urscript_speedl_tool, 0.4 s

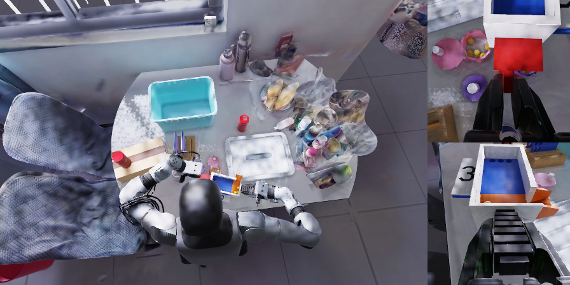R 126 982 180, -89 41 21, 23 0 97, 22. L -73 975 239, 59 79 -14, -23 0 -97, 8. Camera 1068, -1 93 37, 100 1 0

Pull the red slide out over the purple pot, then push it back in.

speedl(in_tool([-0.001, -0.001, -0.002, 0.00, 0.00, 0.00]), a=5) # right
rq_move(255) # right
speedl(in_tool([0.047, 0.003, 0.042, 0.00, 0.00, 0.00]), a=5) # left
rq_move(255) # left
